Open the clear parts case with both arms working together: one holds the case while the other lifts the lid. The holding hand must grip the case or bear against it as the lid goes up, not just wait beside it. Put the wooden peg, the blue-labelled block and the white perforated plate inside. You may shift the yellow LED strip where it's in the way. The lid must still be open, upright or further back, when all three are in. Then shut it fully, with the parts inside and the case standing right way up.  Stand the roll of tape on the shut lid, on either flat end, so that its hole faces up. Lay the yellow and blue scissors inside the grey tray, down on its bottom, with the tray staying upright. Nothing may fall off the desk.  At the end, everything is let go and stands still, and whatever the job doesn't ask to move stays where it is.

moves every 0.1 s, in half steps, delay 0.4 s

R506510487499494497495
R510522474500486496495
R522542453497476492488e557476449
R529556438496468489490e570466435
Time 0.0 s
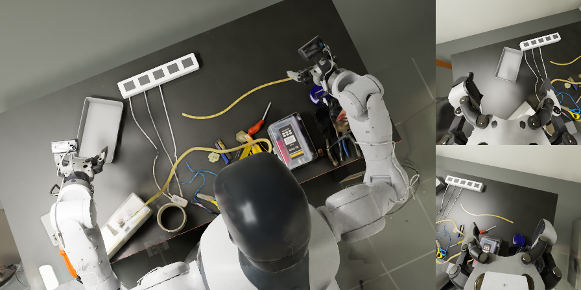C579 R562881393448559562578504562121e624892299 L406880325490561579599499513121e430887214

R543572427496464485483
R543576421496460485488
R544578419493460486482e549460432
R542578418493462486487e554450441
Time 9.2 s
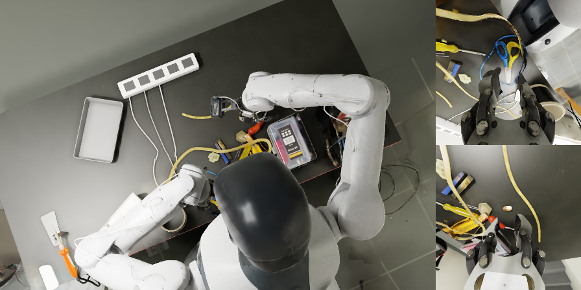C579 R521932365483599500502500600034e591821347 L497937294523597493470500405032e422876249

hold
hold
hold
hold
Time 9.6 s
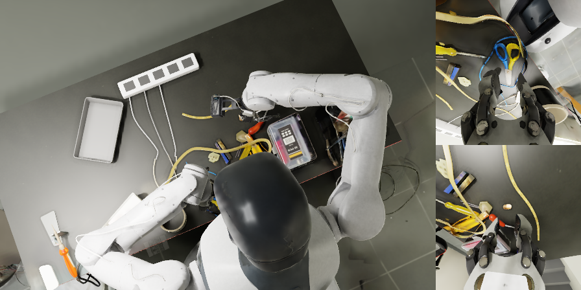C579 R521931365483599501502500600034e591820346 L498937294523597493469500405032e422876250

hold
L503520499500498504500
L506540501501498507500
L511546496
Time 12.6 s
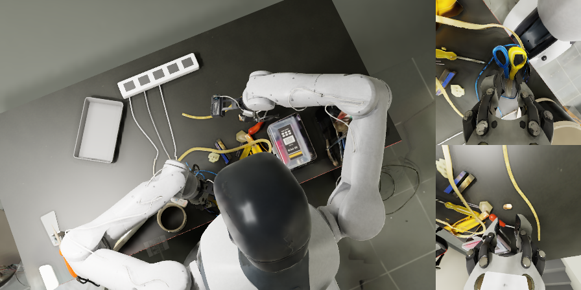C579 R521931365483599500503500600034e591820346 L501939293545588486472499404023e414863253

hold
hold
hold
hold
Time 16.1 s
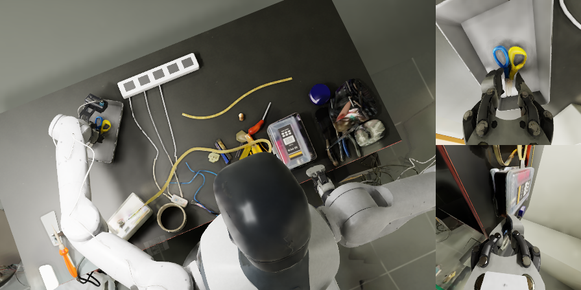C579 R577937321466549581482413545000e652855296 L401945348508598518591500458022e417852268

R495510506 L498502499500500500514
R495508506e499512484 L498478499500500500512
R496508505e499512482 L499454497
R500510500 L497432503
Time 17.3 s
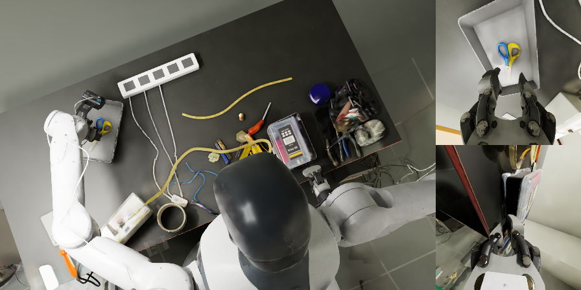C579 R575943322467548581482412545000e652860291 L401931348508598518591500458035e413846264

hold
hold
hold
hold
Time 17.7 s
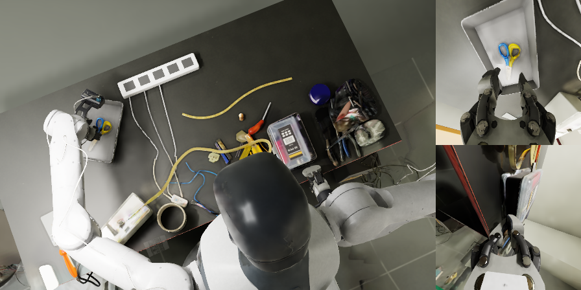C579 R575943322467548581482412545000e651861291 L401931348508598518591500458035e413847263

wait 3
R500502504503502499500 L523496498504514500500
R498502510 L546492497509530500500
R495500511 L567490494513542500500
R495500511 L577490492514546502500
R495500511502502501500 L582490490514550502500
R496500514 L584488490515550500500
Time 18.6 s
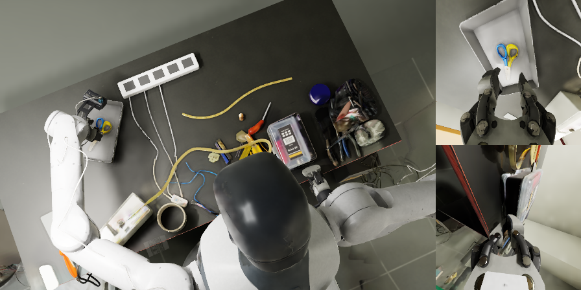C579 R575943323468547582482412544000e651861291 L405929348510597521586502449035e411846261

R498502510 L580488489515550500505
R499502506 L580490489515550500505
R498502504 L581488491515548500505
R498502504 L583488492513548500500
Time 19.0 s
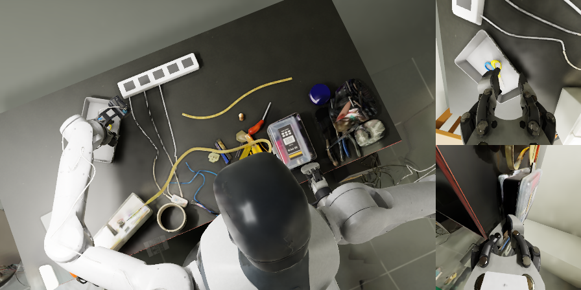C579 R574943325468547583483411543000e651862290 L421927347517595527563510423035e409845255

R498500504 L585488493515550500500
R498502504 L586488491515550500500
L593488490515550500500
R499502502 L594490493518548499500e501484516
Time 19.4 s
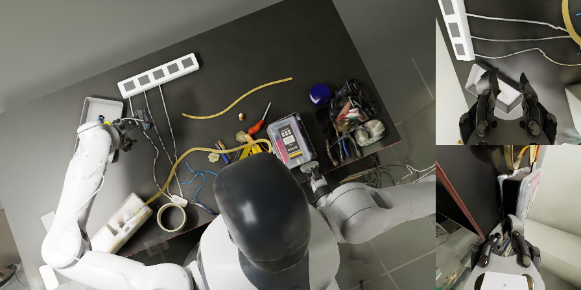C579 R573944326468546583483411543000e651863290 L437925345527592529533519407040e408846252

R501502503 L601492492519548498500e503478521
R501504503 L598494488517550501500
L607496488520550500500
R499502502 L612498488521548499500
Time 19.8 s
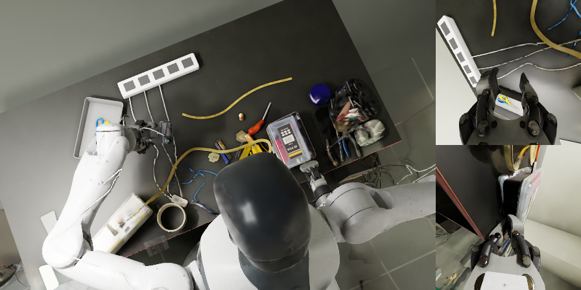C579 R573944327468546583483411543000e651863290 L454922343537588529499532405041e408846253

R500504500 L615502485520546496500e517492539
L619502487522546495500e521492545
R500504500 L617508486521542497505
R500506500 L618510484520540496505
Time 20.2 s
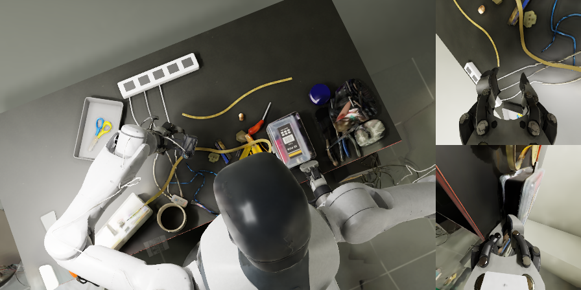C579 R573945327468546583483411543000e651864290 L474922341546585527467544416041e410844259

R502506501 L619514482519536493500
R503504499 L618516484519532491500
R503504497 L619518482519532491500
R503506497 L619518482519530491500
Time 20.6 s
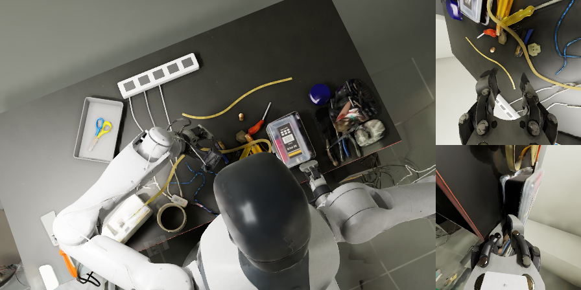C579 R573945327468546583484411543000e650864290 L497922340556579525447558438044e415845267

R503506497 L616520483519530491500
R503504497 L615520485519530491500
R505504498 L599518486516526494500
R505506498 L583514488513520495500
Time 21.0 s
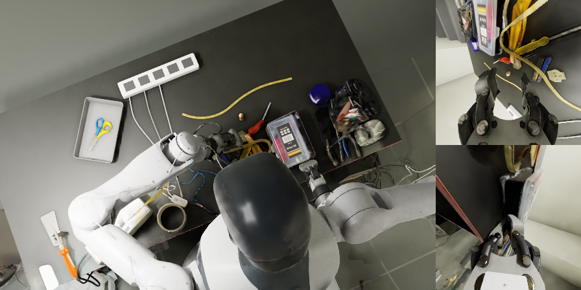C579 R573945327468546583484411543000e650864290 L521925337566572523439569460045e423850275

R503506497 L553510491508512497500e531522514
R503504497 L532508493503508497500e519518507
R503504497 L514502498
R505504498 L506500501
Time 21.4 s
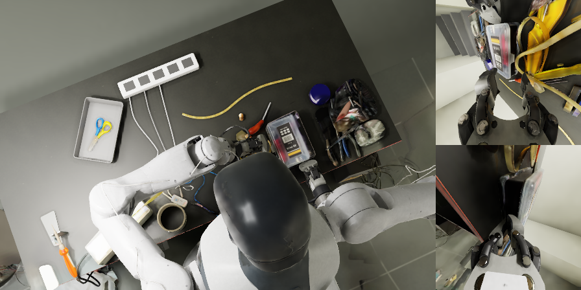C579 R573945327468546583484411543000e650864290 L540928335573566520437575481045e432855282

R505506498
R503506497
R503504497 L504498500
R505504498 L504498500
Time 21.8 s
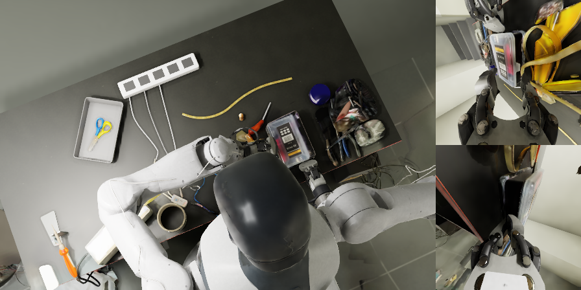C579 R573945327468546583484411543000e650864290 L544929335574565518437576484045e435857284

R505504498
R503506497
R503506497
R505504498 L506514501
R505504498 L514528504500502500500
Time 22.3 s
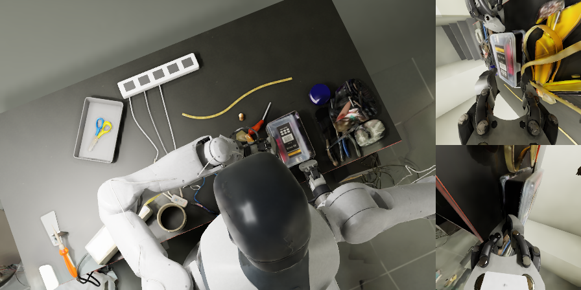C579 R573945327468546583484411543000e650864290 L544929335574564518438576484045e436858284

R503504497 L516538503
R503506497 L515538505499504502500
R505506498 L514528504
R505504498 L512518503
R503504497 L512512503
R503506497 L514512504
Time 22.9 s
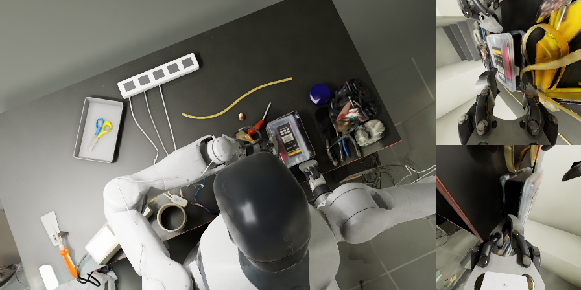C579 R573945327468546583484411543000e650864290 L547935336575564517437577485045e440860285

R505506498 L508508502
R505504498 L503506499
R503504497 L501494498
R503506497 L501484498
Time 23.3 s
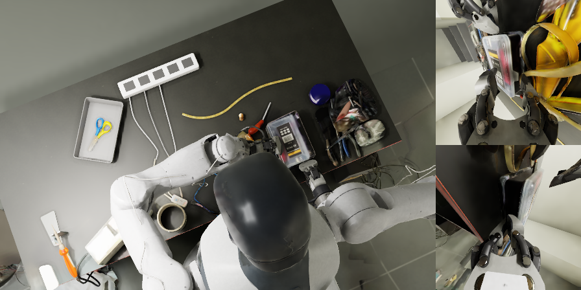C579 R573945327468546583484411543000e650864290 L550937337575564516437576486045e443861286

R505506498 L504468500
R505504498 L506458505
R503504497 L512444508
R503506497 L515436507
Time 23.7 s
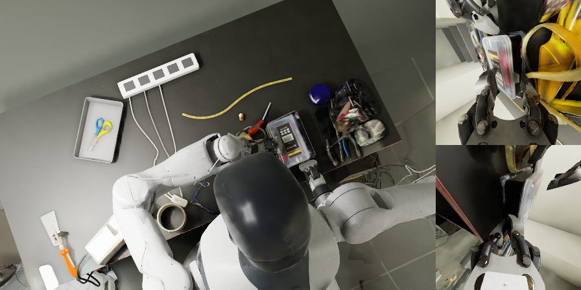C579 R573945327468546583484411543000e650864290 L551936337574565516437576485045e444861287

R505506498 L522434510
R505504498 L525436512
R503504497 L535440514
R503506497 L542444515
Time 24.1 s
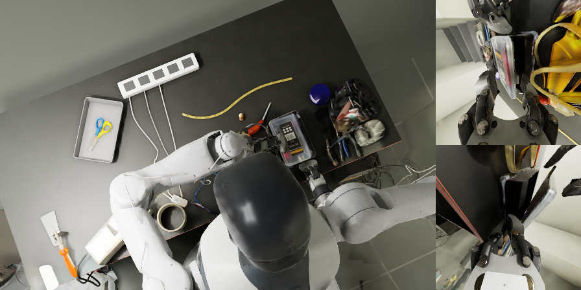C579 R572945327468546583484411543000e650864290 L553926338574565516437576485045e443857288

R505506498 L544452518
R505504498 L548456520
R503504497 L553464523
R503504497 L556468522
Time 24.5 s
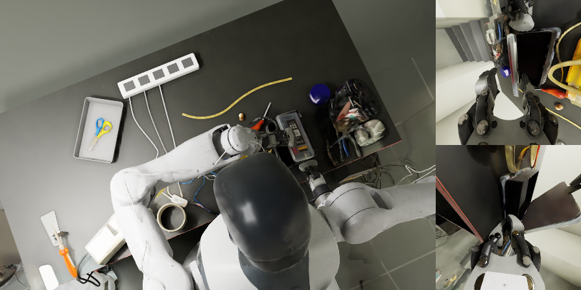C579 R572945327468546583484411543000e650864290 L559915340575565516437576485045e446853291

R505506498 L558478523
R505506498 L560484523
R503504497 L556492522
R503504497 L548496520
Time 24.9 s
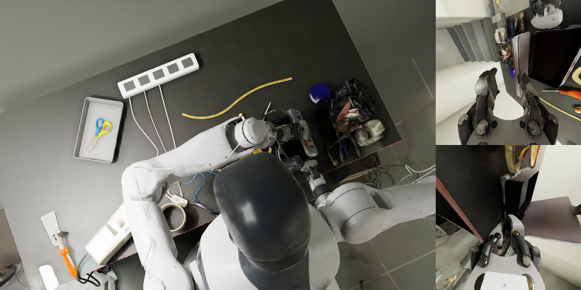C579 R572945327468546583484411543000e650864290 L570908344575565516437576485045e455851295

R505504498 L527500513
R505506498 L518500508
R503506497 L520502509
R503504497 L504476500
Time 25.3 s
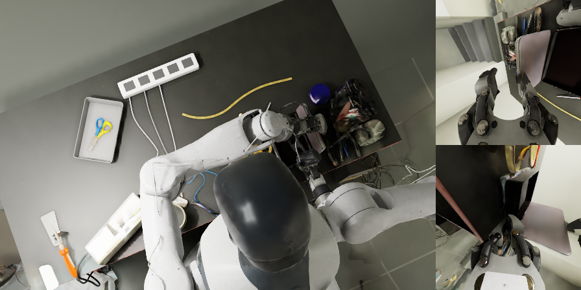C579 R572945327468546583484411543000e650864290 L581906348575565516437576485045e466850298

R505504498 L484452492
R505504498 L481462498e472494498
R503506497 L490486502e488504497
R503506497
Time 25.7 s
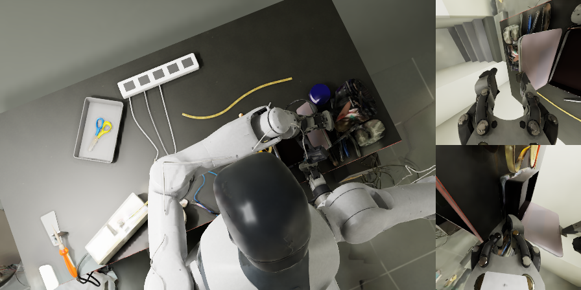C579 R572945327468546583484411543000e650864290 L584904349575565516437576485045e469850298

R505504498
R505504498
R503506497
R503506497
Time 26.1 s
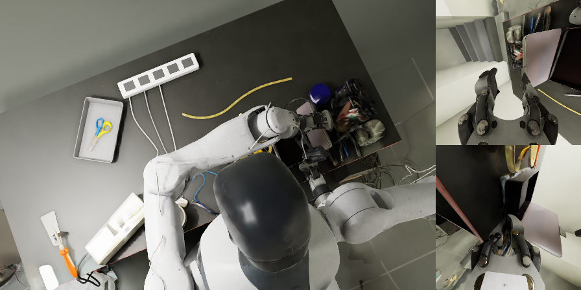C579 R572945327468545583484411543000e650864290 L582899349575564516437576486045e467849298

R505504498
R505504498
R507496494 L483508499497498505500
R508486493 L466518497496496509500
R517472483 L436528499491494515500
R526462477 L416540496487494523500
R542460486503488499500 L402544498486494526495
R553458500505480498500 L397546494483492527495
R561460515510474493500 L393548497482492529495
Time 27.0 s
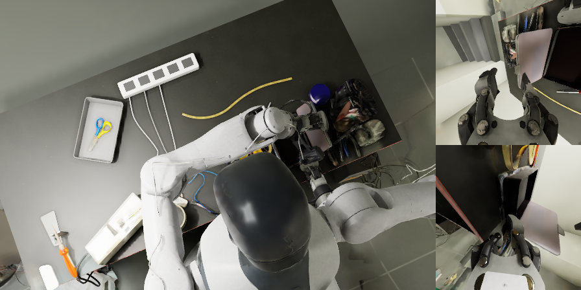C579 R574942327468545583484411542000e651860292 L575903348570570515433571481045e463848298

R563460521510470493500 L394548495482492529500e477450502
R563464525510470493500 L393548499484492530500e483444503
R561468526510470493500 L386548502486492531500
R552474522509474495500 L387548501484492530495
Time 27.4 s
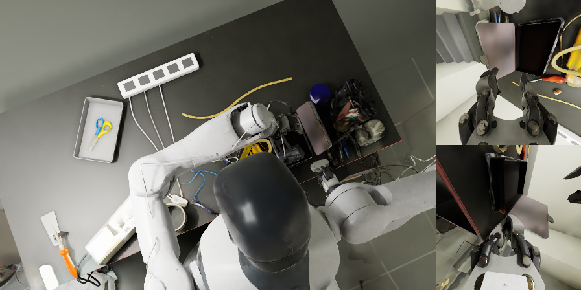C579 R582933327460542582480409537000e652847301 L554912346554584508421554470041e457844297

R546478519507478494500 L391548498484492530495
R533482515506486496500 L390548500484492530494e511460505
R526480521508492502500 L391548498484490530500e519458507
R521482521507494503500e531472415 L392550500488492530500
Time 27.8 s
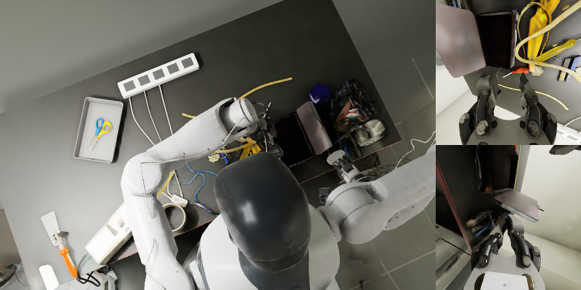C579 R593926332445537575473407526000e650832309 L533922345536593499415533460038e454836298

R518484519505496503500e524480425 L400552497487494527500
R515484516505498503500e517486444 L428546498490496517500e523498506
R511488514506500501500 L453536500495498511500e526496506
R507494508 L475518502499500506500
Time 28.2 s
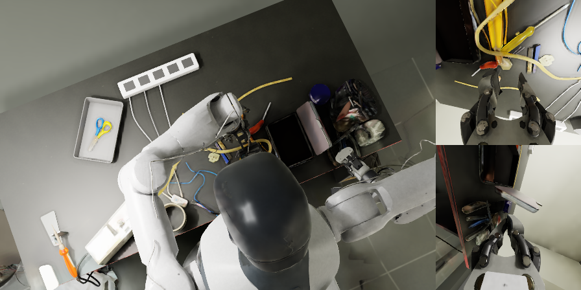C579 R597925333440538571468408522000e651826303 L512932343517598490413510452033e456832298

R504498502 L490506502
hold
hold
hold
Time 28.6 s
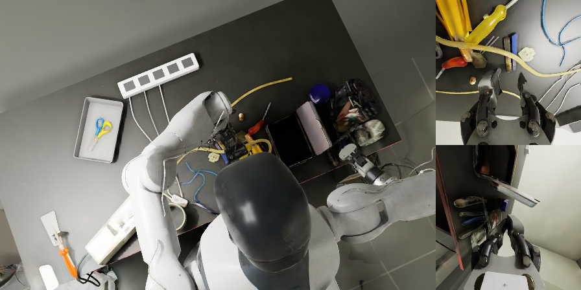C579 R599923335439535571469407519000e654824296 L501939343509598485414500450033e459832299

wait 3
L501516503
L502534501
L502540496
L503534495
L503522497e519506502
L503516495e516500503
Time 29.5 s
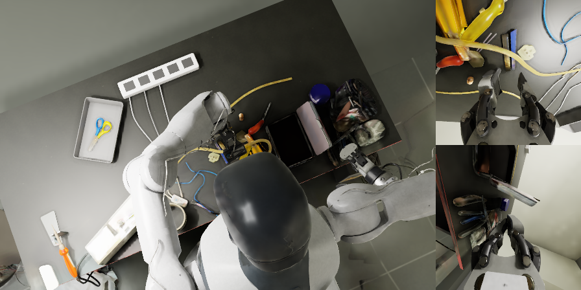C579 R599923335439535571469407519000e654823296 L501942343509599486413500450033e460833299

L498506499
hold
L500500500500500500468
L500500500500500500468
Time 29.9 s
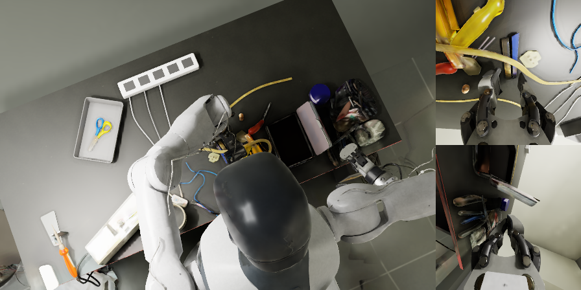C579 R599923335439535571469407519000e654823296 L502947342509598485413500450033e462836300

L500500500500500500480
L500500500500500500481
L500500500500500500481
hold
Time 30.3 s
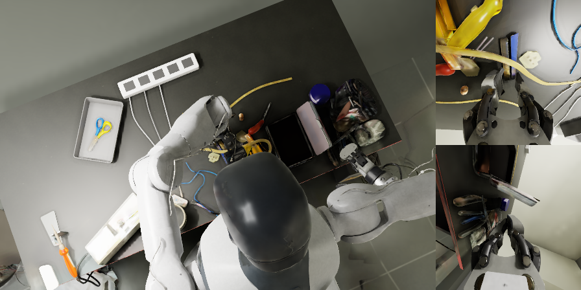C579 R599923335439535571469407519000e654823296 L502947342509599485413500450021e462836300

L492494512508500506490
L486486526517500510490
L480480533521500512490
L480480535521498512490
L477476540515500509490e506472501
L477474540511500505490e514472502
L479482532508500506490
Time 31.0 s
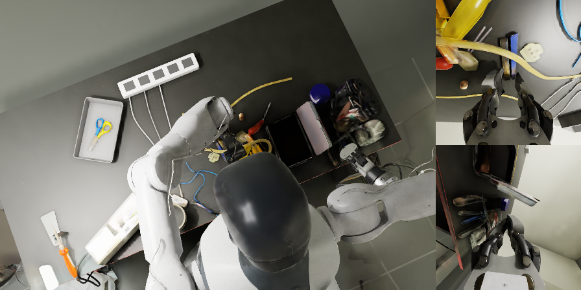C579 R599923335439535571469407519000e654823296 L499945347502600495413500450021e462833300

L488454516493500497490
L497422507479500488490
L492436518490500493490
L493478515
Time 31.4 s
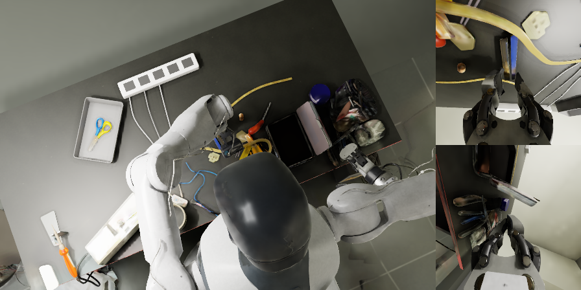C579 R599923335439535571469407519000e654823296 L495941354498600504414500449021e462828300

hold
hold
hold
hold
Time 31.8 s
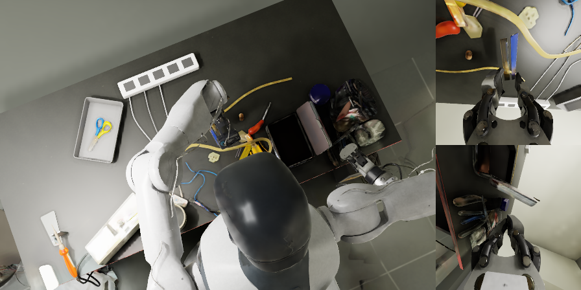C579 R599923335439535571469407519000e654823296 L494931355503600495414500450021e463824299

L520500496501500498490
L540500494501502494490
L577500487501506487490
L595500485501508483490
L612500482500510480490
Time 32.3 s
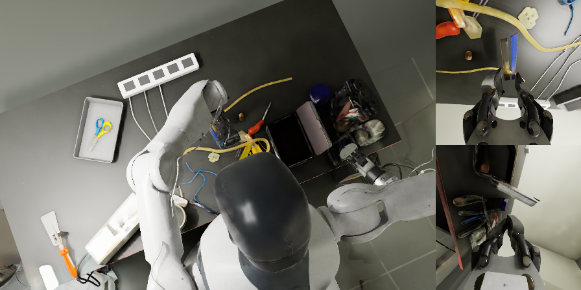C579 R599923335439535571469407519000e654823296 L495931355503600496414500450021e464824300

L614500482502510481490
L617498481503510479490
L617498481503508479490
L617500481502508481490
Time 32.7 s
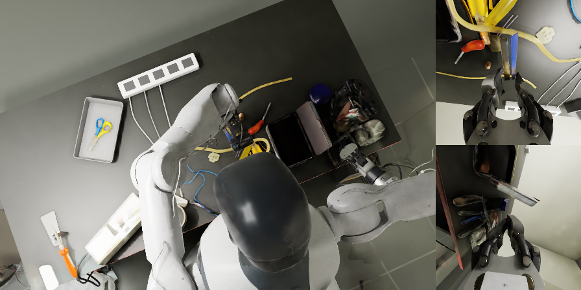C579 R599923335439535571469407519000e654823296 L512931353513599496412510454021e467826300

L617498481502510481490
L616498483502510481490
L616498483502508481490e539544496
L595516485501506483490e536556493
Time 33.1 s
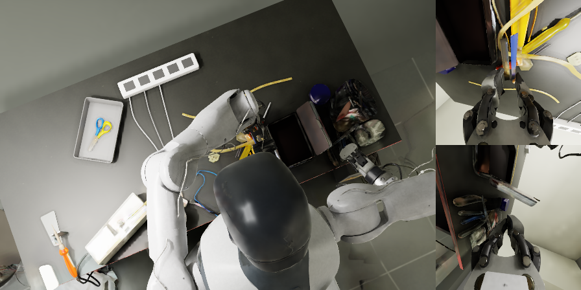C579 R599923335439535571469407519000e654823296 L535931350526597497411523460021e473830301

L577534485500504487490
L541546493499502493490
L527548490496498494490
L509536495
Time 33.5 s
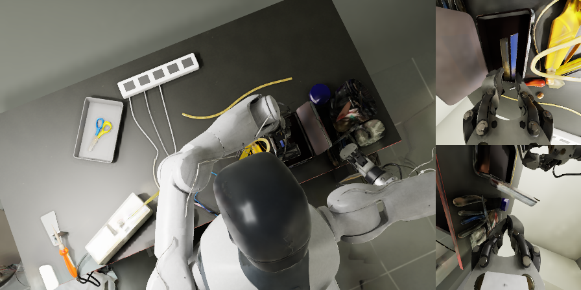C579 R599923335439535571469407519000e654823296 L557932347538593497412535466021e481838300

L508522493
L503508497
hold
L500500500498500499514
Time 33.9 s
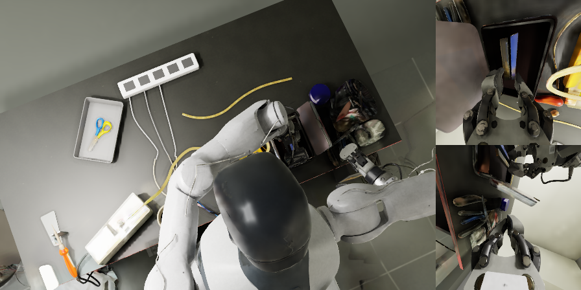C579 R599923335439535571469407519000e654823296 L562941346540592497413537468020e484851297

L499500502500500500507
L500500500500498500505
hold
hold
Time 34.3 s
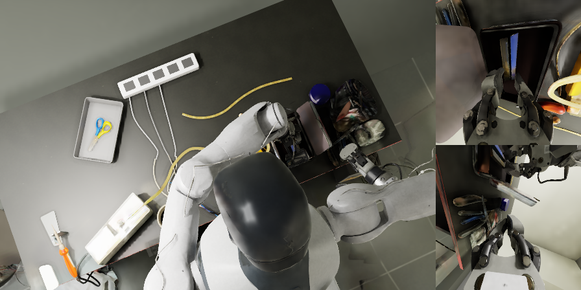C579 R599923335439535571469407519000e654823296 L562942346540591497413537468021e485854296

hold
L499474502
L499446502
L503438503
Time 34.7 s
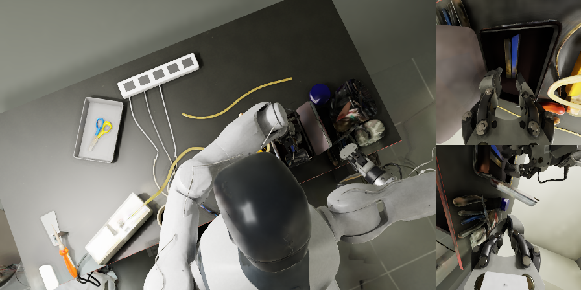C579 R599923335439535571469407519000e654823296 L562942345540591497413537467027e484854296

L501450503
L499474502
L499490502
hold
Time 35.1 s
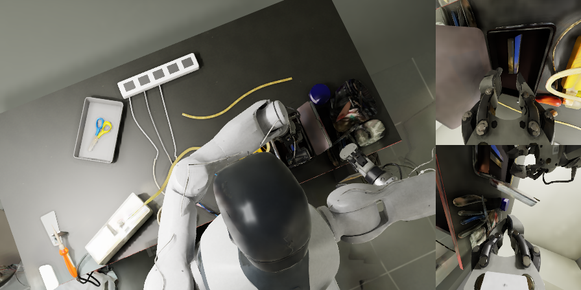C579 R599923335439535571469407519000e654823296 L562934345540592497413537467027e482852297

hold
hold
hold
L478500496503510503500
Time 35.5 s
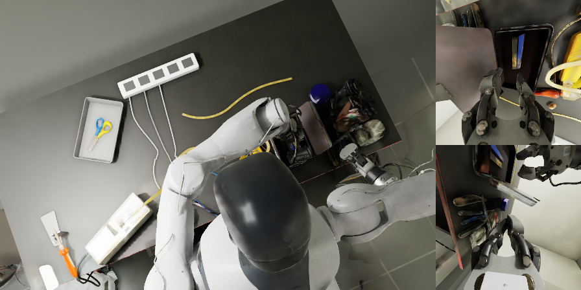C579 R599923335439535571469407519000e654823296 L562931345540591497413537467027e479849298

L456502491503518508500
L417506484507528514500
L396508476511538518500
L380508473512544521506
L379506470511544523506
L377506471511544523508
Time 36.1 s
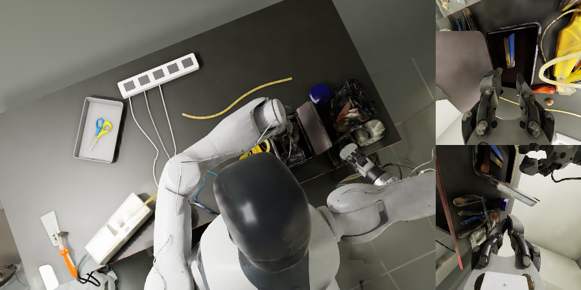C579 R599923335439535571469407519000e654823296 L555931343536593494408534479027e474845299

L377508470512544521500
L377508471510544522505
L377506470510544522500
L387516472510540520500
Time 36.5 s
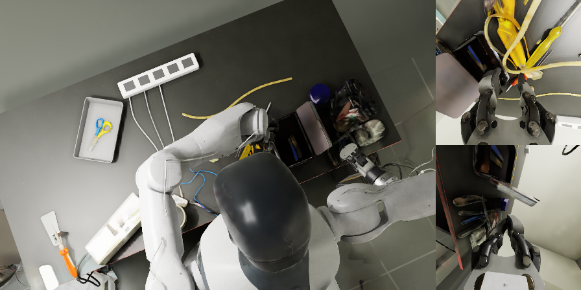C579 R599923335439535571469407519000e654823296 L531932338520598494403521511034e462834299

L395526473508534517500
L426544479504520511500
L453558487502506505500
L479550488
